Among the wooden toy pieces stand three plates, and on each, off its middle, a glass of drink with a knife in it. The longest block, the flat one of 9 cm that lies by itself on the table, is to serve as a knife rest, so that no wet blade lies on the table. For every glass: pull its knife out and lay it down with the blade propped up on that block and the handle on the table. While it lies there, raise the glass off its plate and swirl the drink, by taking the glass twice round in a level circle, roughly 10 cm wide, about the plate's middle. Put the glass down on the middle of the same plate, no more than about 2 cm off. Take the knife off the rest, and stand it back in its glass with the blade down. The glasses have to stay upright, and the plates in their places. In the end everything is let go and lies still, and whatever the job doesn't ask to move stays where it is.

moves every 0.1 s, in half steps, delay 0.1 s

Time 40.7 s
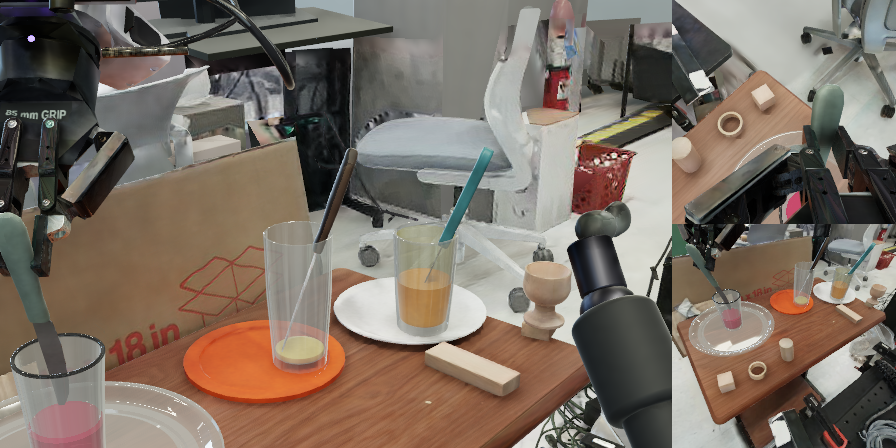C521 R446563389502573432400500497018e541481371

R500530508
R500518508
R500514508
R501518506
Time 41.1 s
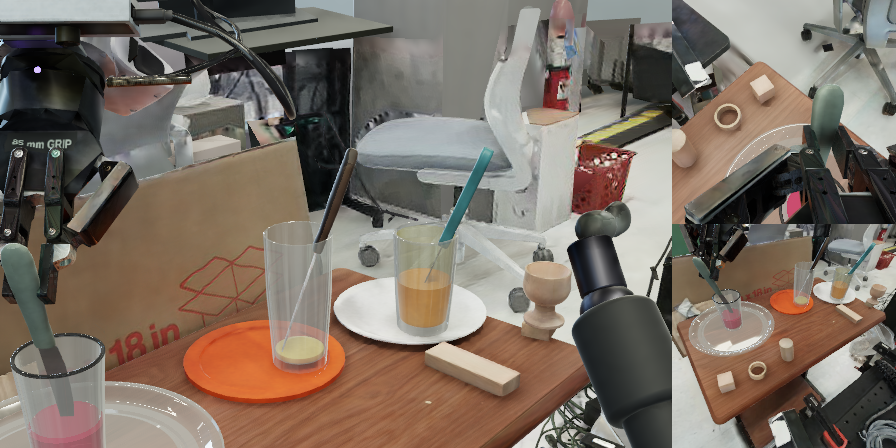C521 R446568390502573432400500498018e540483372

R501518506
R501516506
R499514506
R499510504
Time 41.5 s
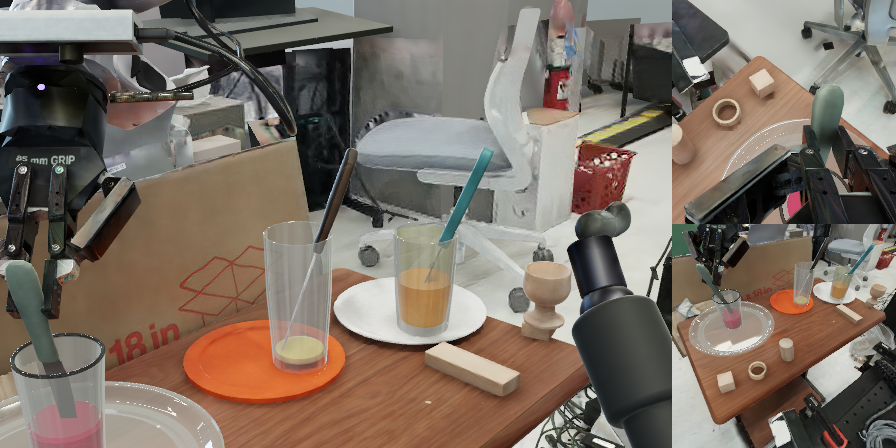C521 R446571390502573432400500498018e539484373

R500504502
hold
hold
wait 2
R502502502500500500527
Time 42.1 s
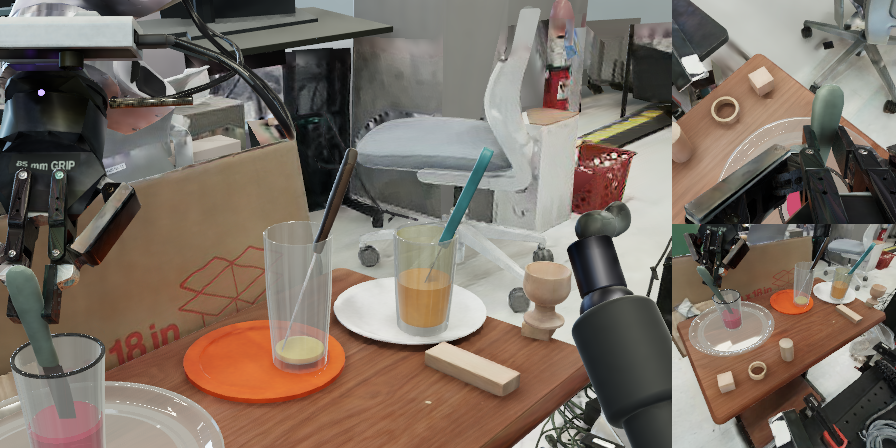C521 R446571391502573432400500497018e539485373

R502502502500500500527
R500502500500500500527
R498502498500500500518
R499490506500500500509
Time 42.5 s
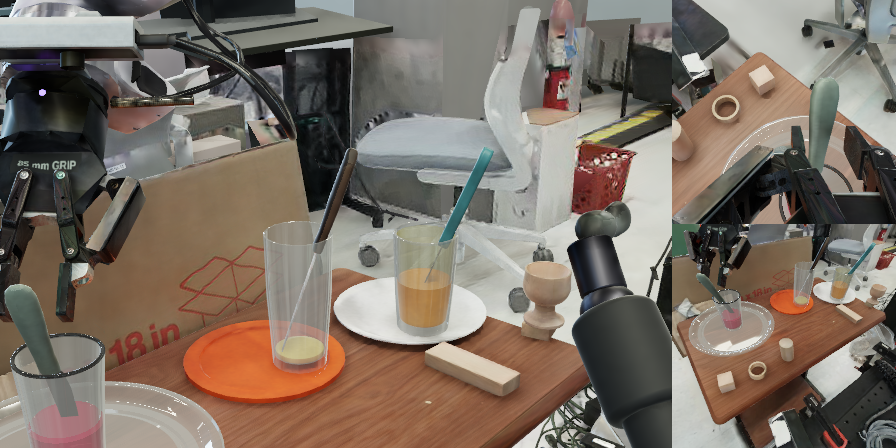C521 R446572391502573432400500497044e539485373

R501478515
R502472517
R503476515500498500500
R520488521500482500500
